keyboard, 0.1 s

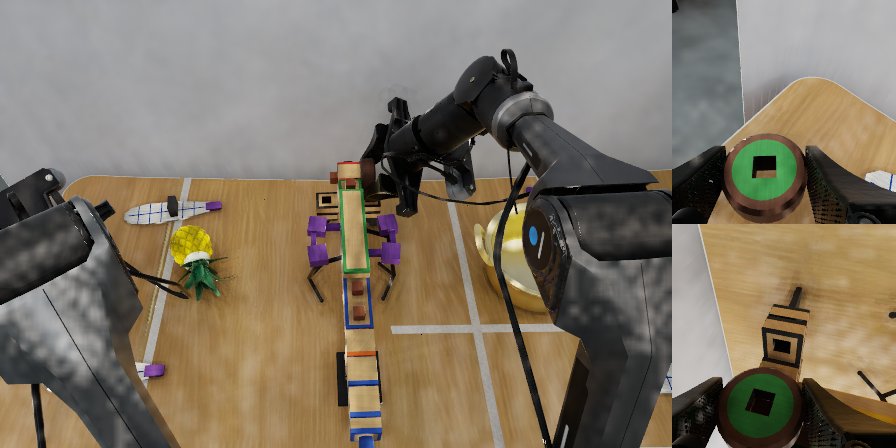R 51 549 498, -52 83 20, 3 25 -97, 51. L -406 608 450, -41 61 68, 79 -13 60, 51. Camera 661, 0 80 60, 100 0 0

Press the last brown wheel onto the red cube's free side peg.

R> x13 L> d16 r2 w9 q4 l6 x12
